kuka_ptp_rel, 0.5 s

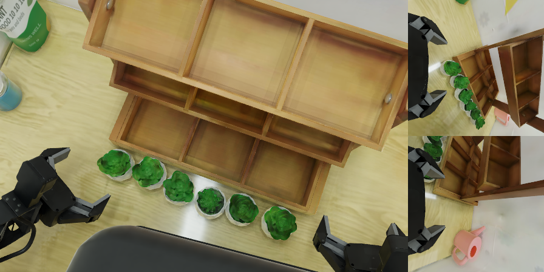R joints 57 -8 -3 -141 -6 29 5, 256 -224 146, 79 14 -59, 15 -99 -3, 107. L joints 58 17 12 -129 0 14 -29, 219 244 105, 67 -42 -62, -53 -85 0, 107. Camera 154 16 906, 22 6 -97, 26 -97 0

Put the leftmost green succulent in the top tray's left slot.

L: PTP_REL {A1 -2.36, A2 1.51, A3 -0.93, A4 3.99, A5 -0.10, A6 -2.71, A7 -1.25}
L: GRIP(74.6)
